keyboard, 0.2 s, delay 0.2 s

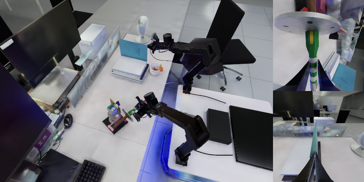R 85 764 1061, -91 25 34, 34 -3 94, 0. L 3 893 556, -62 69 37, -53 -71 46, 18. Camera 1023, 0 79 62, 100 0 0

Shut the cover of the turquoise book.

R> a10 f13 s30 i11 e1 l6 L> a2 f8 w1 k3 q1 j4 x18
